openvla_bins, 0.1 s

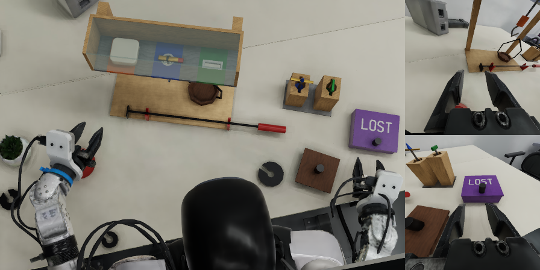R 347 62 1066, 9 -78 62, 99 12 0, 35. L -228 -12 1043, 35 -74 57, 93 25 -26, 36. Camera 1085, 0 -27 -96

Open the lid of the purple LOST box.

128 128 128 129 128 129 116 117 133 127 126 123 121 115
